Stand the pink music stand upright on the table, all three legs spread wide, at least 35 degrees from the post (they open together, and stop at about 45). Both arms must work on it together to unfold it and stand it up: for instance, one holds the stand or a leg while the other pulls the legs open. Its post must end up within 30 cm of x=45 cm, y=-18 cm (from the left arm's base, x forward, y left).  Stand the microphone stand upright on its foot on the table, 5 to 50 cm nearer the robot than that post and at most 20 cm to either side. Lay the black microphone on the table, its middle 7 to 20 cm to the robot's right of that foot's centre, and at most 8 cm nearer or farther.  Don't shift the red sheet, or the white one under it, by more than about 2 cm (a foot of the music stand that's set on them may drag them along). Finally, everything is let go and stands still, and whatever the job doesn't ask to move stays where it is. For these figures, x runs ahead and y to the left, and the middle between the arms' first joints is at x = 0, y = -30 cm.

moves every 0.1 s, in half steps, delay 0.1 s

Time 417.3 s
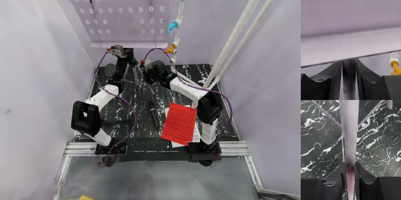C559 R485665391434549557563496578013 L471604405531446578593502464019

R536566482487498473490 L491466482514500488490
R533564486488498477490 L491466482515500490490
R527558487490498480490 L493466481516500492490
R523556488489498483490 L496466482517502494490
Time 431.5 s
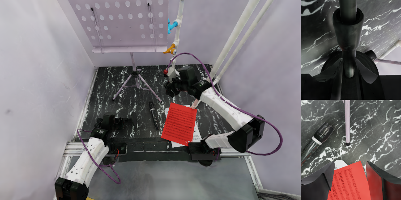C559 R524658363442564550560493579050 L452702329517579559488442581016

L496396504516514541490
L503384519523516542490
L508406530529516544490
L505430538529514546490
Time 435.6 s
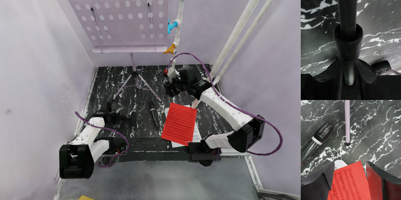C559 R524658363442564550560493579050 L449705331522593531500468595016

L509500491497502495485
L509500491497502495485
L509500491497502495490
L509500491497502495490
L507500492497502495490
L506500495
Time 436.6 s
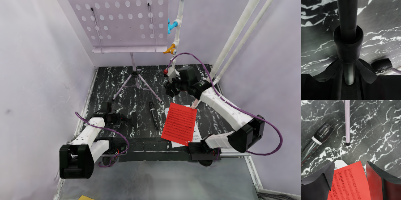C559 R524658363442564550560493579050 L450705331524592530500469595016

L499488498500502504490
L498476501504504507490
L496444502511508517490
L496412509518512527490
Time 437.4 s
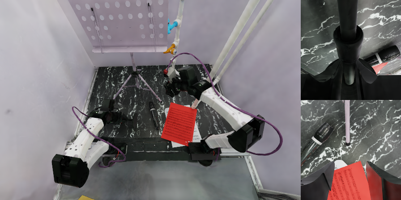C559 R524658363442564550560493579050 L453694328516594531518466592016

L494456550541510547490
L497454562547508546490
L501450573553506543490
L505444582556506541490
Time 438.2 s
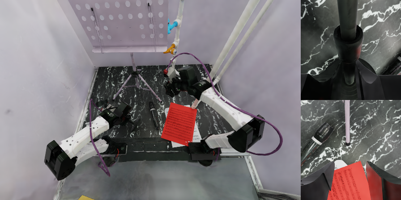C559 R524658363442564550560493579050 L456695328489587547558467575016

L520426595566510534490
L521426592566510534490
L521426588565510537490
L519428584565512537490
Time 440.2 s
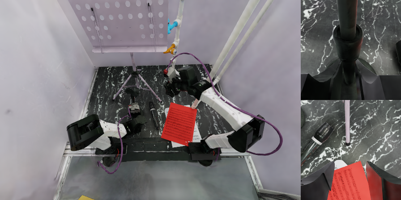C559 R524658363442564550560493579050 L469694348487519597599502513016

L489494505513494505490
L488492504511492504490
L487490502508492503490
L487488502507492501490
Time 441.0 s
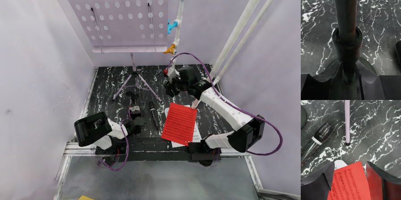C559 R524658363442564550560493579050 L469695349488515598599503511016

L489488501505490502490
L489488501504492500490
L490490503504492500490
L495490503503494496490
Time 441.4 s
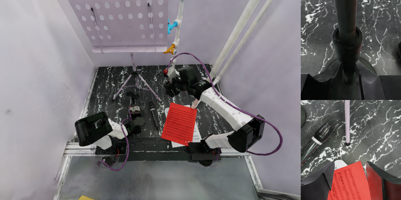C559 R524658363442564550560493579050 L468694349486514598599505513016

L498492501504496496490
L501492502504498494490
L504492503504500494490
L505494502503500492490
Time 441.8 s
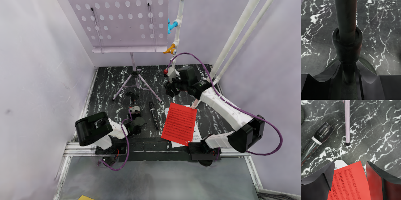C559 R524658363442564550560493579050 L467694349484513598599507515016

L505494502503500492490
L506494504503500492490
L505494502503500492490
L505494502502500495490
L505496502
L503496501
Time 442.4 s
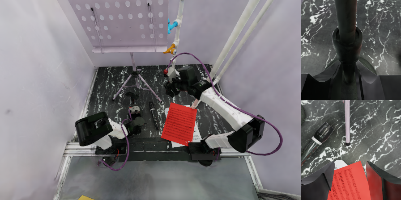C559 R524658363442564550560493579050 L467694349484513598599505516016

L503498501
L503498501
L503498501
L503496501
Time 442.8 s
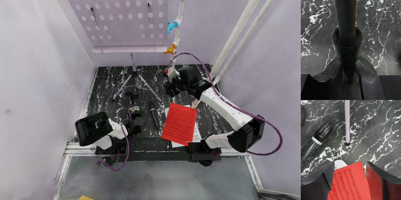C559 R524658363442564550560493579050 L467694349484513598599504516016

L503498501
L503498501
L503498501
L503498501
L503498501
L503502501
L503506501
L503514501
L503522501
L500522500
L499518498
L498518496497504504540
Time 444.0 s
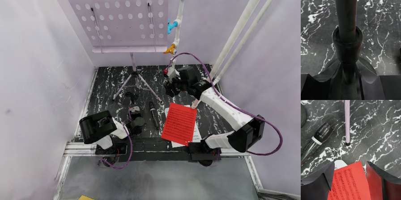C559 R524658363442564550560493579050 L468694349483511598599501517016

L498518496496504504540
L497520495496504506536
L495526494494504510500
L495522485493504513500
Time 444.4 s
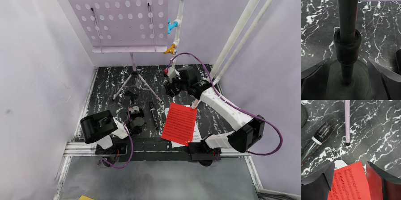C559 R524658363442564550560493579050 L469693350483510598598497517055

L496516473493504513500
L500490442493504513500
L500466415494502510500
L495462413494498510500
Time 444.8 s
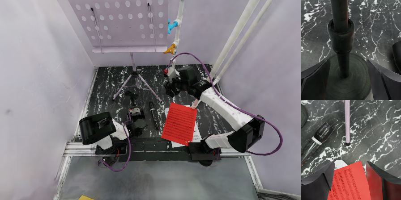C559 R524658363442564550560493579050 L472691344488511599599496512055

L481474427495494516500
L465504444492492529500
L457512454493494530500
L454504467496494524500
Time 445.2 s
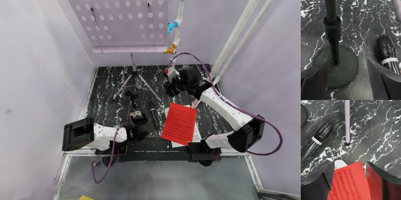C559 R524658363442564550560493579050 L476687337488513598599494513055

L454500480499494521500
L454502489501494520500
L462502495502494517500
L471498496503496514500
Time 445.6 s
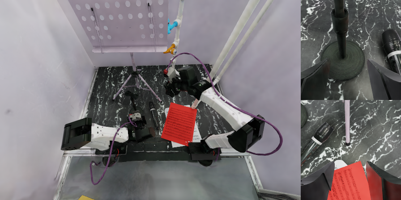C559 R524658363442564550560493579050 L473688335487514598599498514055

L479496499502496513500
L481496498502498513500
L486496498503498510500
L488498499502498508500
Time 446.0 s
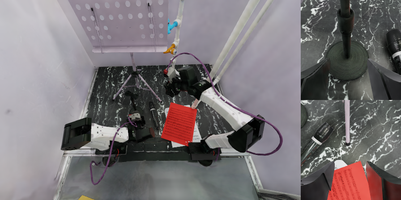C559 R524658363442564550560493579050 L471687334485513598599501515055

L493498499
hold
hold
hold
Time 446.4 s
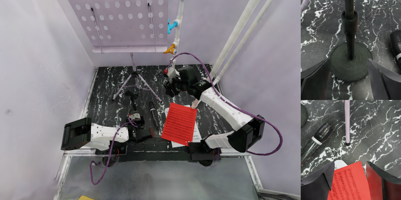C559 R524658363442564550560493579050 L470687334484512598599503516055

hold
hold
hold
hold
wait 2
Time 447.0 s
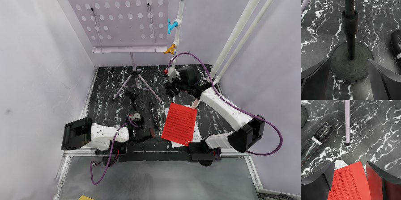C559 R524658363442564550560493579050 L470687334484512598599503516055

hold
hold
hold
hold
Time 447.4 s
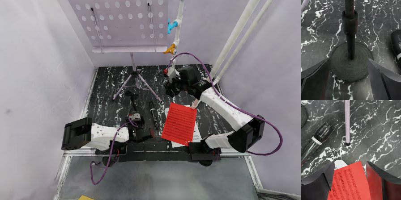C559 R524658363442564550560493579050 L470687334484512598599503516055

hold
hold
hold
hold
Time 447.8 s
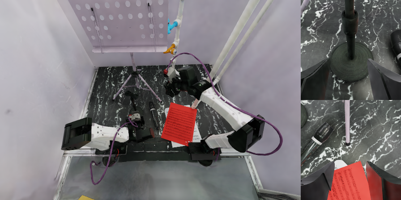C559 R524658363442564550560493579050 L470687334484512598599503516055

done
